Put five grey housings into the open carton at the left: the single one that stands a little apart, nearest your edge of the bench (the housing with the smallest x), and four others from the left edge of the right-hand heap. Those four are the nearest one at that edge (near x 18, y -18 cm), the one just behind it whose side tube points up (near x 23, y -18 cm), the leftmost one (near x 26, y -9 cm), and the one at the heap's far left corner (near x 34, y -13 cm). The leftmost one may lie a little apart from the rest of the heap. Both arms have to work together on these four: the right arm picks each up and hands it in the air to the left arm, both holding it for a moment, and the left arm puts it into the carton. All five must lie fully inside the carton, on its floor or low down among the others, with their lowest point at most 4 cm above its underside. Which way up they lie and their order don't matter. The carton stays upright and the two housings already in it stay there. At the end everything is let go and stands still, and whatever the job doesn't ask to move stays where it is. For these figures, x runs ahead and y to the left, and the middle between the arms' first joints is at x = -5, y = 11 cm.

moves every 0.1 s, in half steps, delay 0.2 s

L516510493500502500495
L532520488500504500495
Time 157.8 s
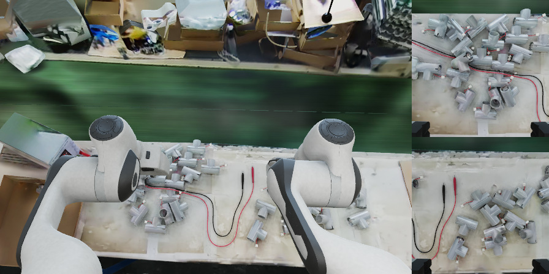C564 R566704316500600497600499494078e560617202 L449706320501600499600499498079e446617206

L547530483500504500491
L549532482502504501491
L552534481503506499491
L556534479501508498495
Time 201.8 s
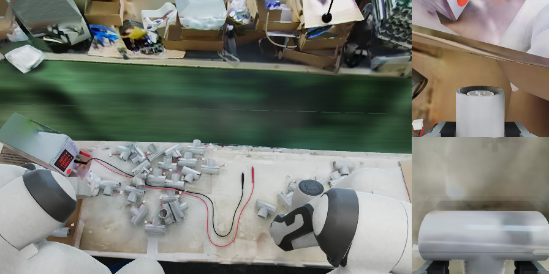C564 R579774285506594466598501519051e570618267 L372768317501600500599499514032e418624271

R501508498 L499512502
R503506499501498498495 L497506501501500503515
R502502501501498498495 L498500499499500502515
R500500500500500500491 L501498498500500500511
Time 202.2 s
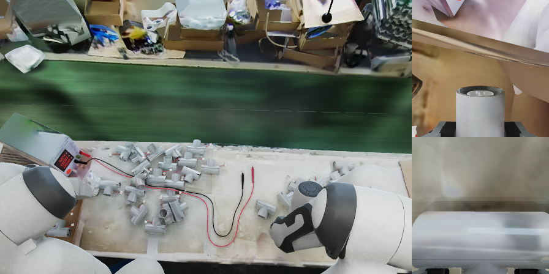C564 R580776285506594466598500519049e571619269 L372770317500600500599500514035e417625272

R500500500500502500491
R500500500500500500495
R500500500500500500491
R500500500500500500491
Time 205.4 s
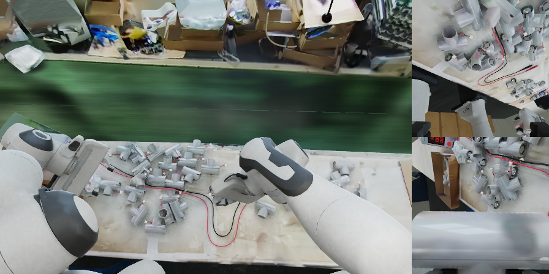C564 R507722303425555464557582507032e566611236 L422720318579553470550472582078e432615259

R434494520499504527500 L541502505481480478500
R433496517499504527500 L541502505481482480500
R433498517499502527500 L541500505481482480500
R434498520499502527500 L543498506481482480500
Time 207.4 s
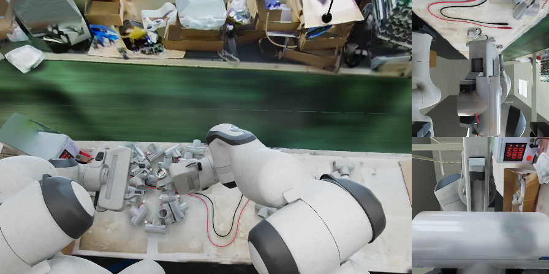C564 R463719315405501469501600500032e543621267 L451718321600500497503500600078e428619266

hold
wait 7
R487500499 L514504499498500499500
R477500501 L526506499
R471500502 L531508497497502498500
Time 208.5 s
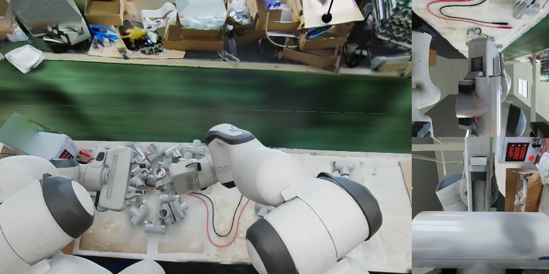C564 R462719315405500469500600500032e542621268 L451719321600499497503500600078e428619267

R483502502 L517504498
R489504503 L510500499
R489502503 L512500500
R485502503 L517500498
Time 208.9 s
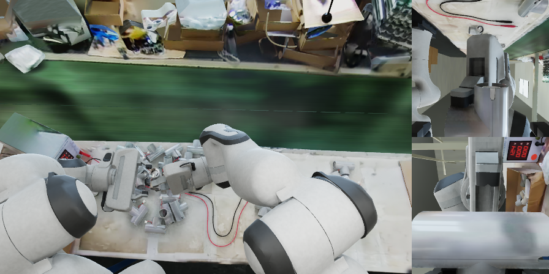C564 R458718315405500469500600500032e541622268 L456720321600499496504502600078e429619268

R484502500 L517500498
R484504500 L515498497
R486504501 L515498497
R490502501 L511500497500500500495
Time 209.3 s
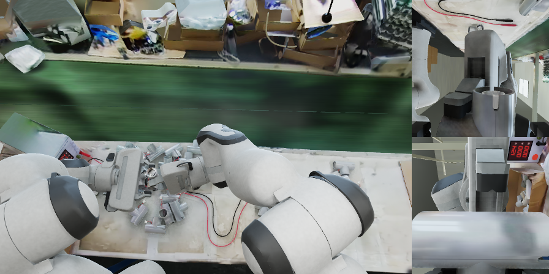C564 R456718315405500469500600500032e540622269 L458720321600498496504502600078e429619267

R496502503 L505500498500500500495
L500500500500500500491
L500500500500500500491
L500500500500500500495
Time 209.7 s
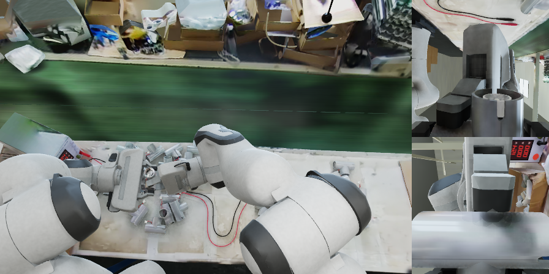C564 R455719315405500469500600500032e540622269 L460720320600498496504502600069e430618267

L500500500500500500491
L500500500500500500491
L500500500500500500491
L500498500500500500495
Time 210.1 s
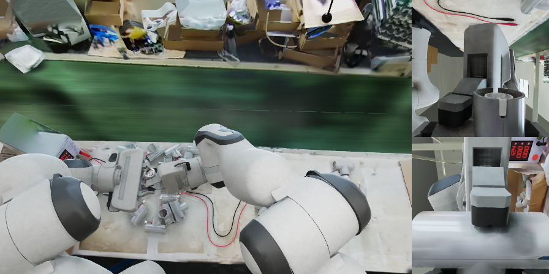C564 R455719316405500469500600500032e540623269 L460720320600498496504502600055e430618267

R500500500500500500520 L500498500500500500495
R500500500500500500520 L500498500500500500495
R514500503500500500514 L481500501500500500506
R529500509 L461500501
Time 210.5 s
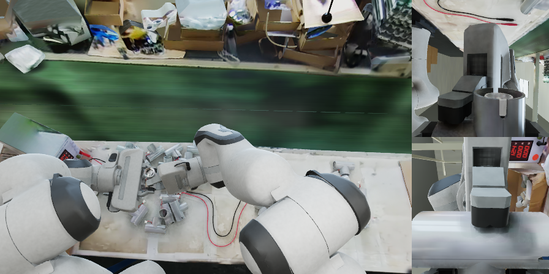C564 R454719316405500469500600500045e540623269 L460720320600498496504502600055e430619267

R543500513 L440502501501500503500
R546500512501500498500 L436504499502502505500
R546504508500502491500 L436506496500502512500
R548506504499504486500 L434508495500502516500
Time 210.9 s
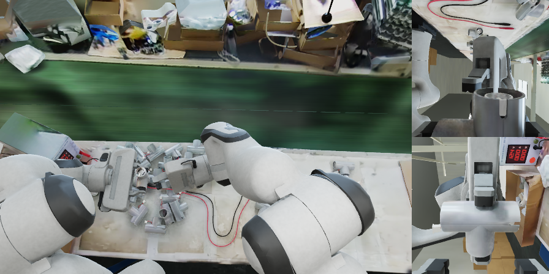C564 R460719318405500469500600500051e541622270 L452720321600500496504502600055e427619267

R550510501497506480500 L430510495501500519500
R551512499497504480500 L430510493500500521500
R550518496498504478500 L431512491502500522500
R550520496497506477500 L432514489502502522500
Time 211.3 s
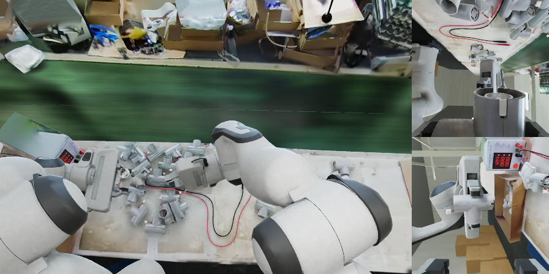C564 R471722319405512473513599498051e546619266 L436722320599514496503502600055e425619266

R550522493497508477500 L432514489501502523500
R549520491497506477500 L431514491501502523500
R549524491496506475500 L431514491500500525500
R548524493497508473500 L432514489501500526500
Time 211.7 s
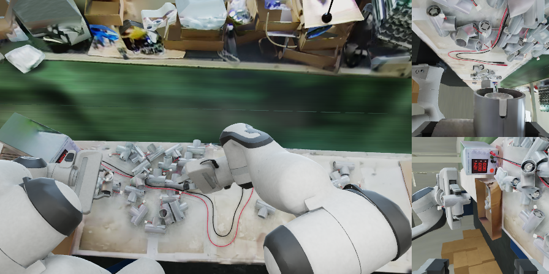C564 R480726318406525476526596495051e549617262 L423725319596529496504502600055e424619264

R547524490499508474500 L432514489501502526500
R548524488497508473500 L432512489501502526500
R549526491495508472500 L431514491501500526500
R549524491498508471500 L432514489501500526500
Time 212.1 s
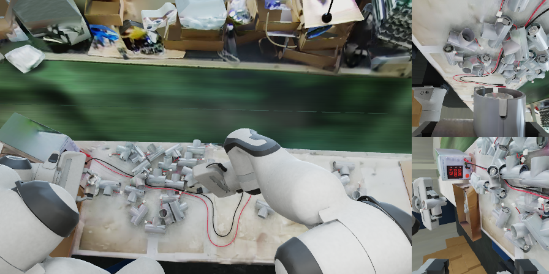C564 R491733317412544481546588490051e553615256 L407728317587548496504502600055e423618262

R549524491498508471500 L432514489500502528500
R549524491498508471500 L431514491500502528500
R547524490496506470500 L431514491500500528500
R547526490496508470500 L431514489500500528500
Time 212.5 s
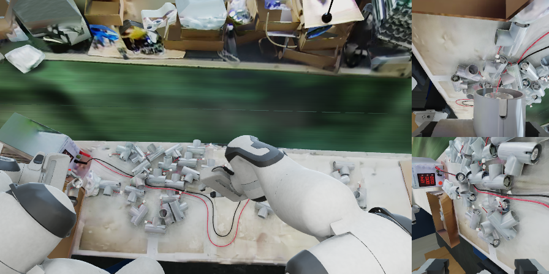C564 R500737315420559485560578486051e555613252 L394731316578563497503501600055e423618261

R547524490495508472500 L431514489500502528500
R547524490497508473500 L431514491500502528500
R549524491498508471500 L431514491501500526500
R549524491498508471500 L430516490501500526500
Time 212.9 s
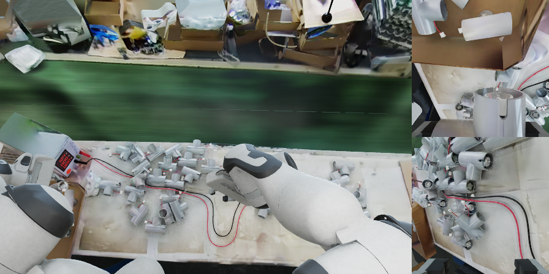C564 R511744313435575487576562479051e557613249 L377734314561579497503501600055e422618260

R547524490496508470500 L430516490501502526500
R548524493496508470500 L431516491500502528500
R548524493498508471500 L431514491501500526500
R549526491497508473500 L430514490500500525500
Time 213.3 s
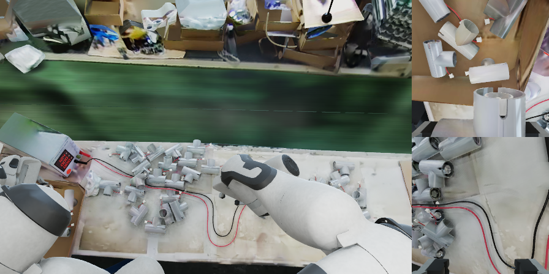C564 R519749312449585489584547473051e557612249 L364737313546589498503500600055e421619261

R551526492496506475500 L430516490500502525500
R550526493496506475500 L431520491500502525500
R550524493499508474500 L434526490501500523500
R549524491499506474500 L434530490502500522500
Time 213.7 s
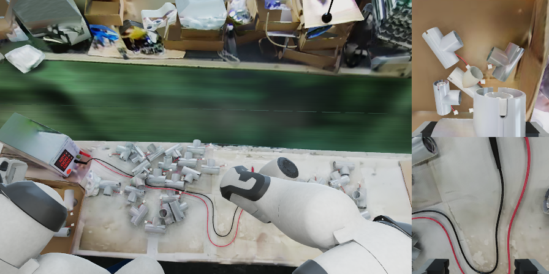C564 R529754310465593488590529468051e557613250 L350740311529596499503500600055e418620262

R547524490498506476500 L438540492500502521500
R549524495497506477500 L444546494500502521500
R546524496499506481500 L455548495499502518500
R540520495499504486500 L464540496501500514500
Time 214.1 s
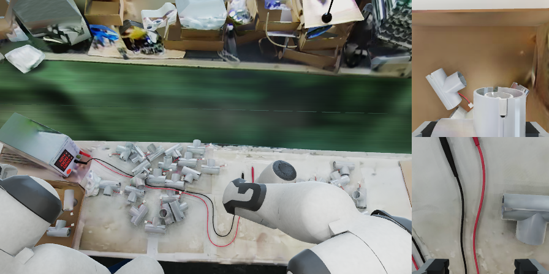C564 R539759308482598488592513463051e556614253 L337746310513599500503500600055e414624266

R531514494500502488500 L472532496500500512500
R517506498499502493500 L483518497501502507500
R514506499 L489516499
R514508499501502498500 L488516498501500503500
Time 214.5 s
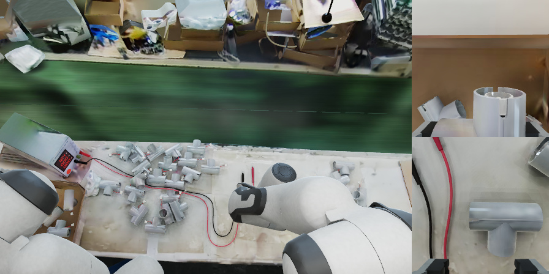C564 R547763307491599487592503460051e555615257 L330755309503600500503500600055e409628270

R517510498500502496500 L485520498
R514506499 L489518499
R510504499 L491512500499502502500e497510514
R512504500 L491510500e499508513
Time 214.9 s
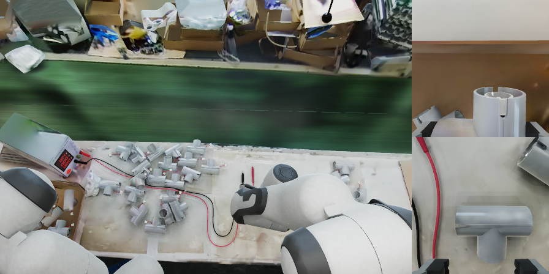C564 R549765307493599487591501459051e555615259 L328758309502600500502500600055e408630272

R512506500501500498500 L492514498
R512506500 L491514500501500503500
R507502499 L492506498
L497502498
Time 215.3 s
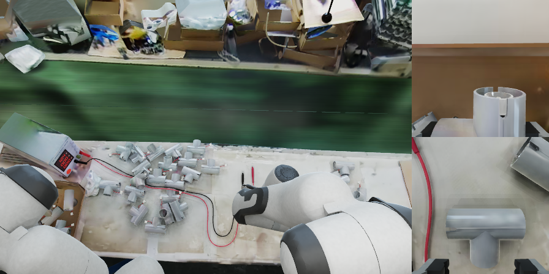C564 R551766306494599487591500459051e555616260 L327760309501600500503500600055e407632274

hold
hold
R500512500501500498500 L500520500
R499524497 L500542500
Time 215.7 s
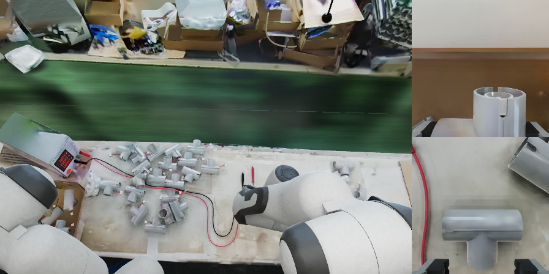C564 R551766306494599487591500459051e554616262 L326761309500600500503500600055e405633275

R500532496502500497500 L498554499
R498528499 L497544501
R497518501 L496526503
R497510501 L499512502
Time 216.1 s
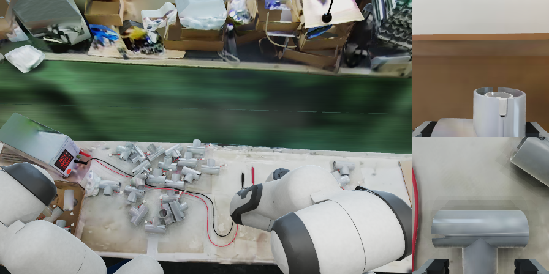C564 R552771306496599487591499459051e552618266 L326769308500600500503500600055e403636277

R499508502 L498516499
R498510499 L498516499
R498512499 L497518501
R500512500 L499516502
